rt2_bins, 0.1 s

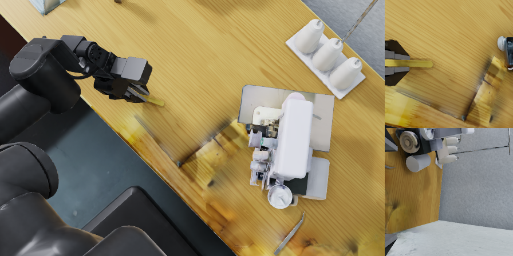R 252 -226 169, 95 15 -28, 16 -99 2, 107. L 280 327 31, 25 -44 -86, -87 -48 -1, 11. Camera 165 18 1053, 15 16 -98, 74 -67 0

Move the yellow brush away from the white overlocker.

0 128 128 128 128 128 128 0 128 129 127 128 128 129 255
